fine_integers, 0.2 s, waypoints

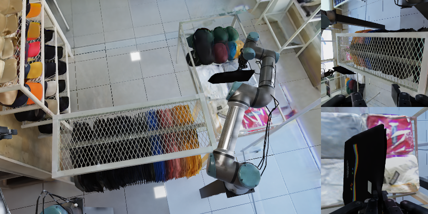R 789 -814 473, -19 6 -98, -98 6 19, 9. L 360 550 1045, 13 -64 -76, 1 76 -64, 49. Camera -63 -19 2039, 39 -8 -92, -20 -98 0
78932,-81427,47307,20685,-22210,-2652,949,36006,55046,104527,-617,28299,-10334,4926

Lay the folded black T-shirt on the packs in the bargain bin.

79725,-82356,40569,21783,-20741,-1830,4,36014,55051,104532,-619,28300,-10335,4965
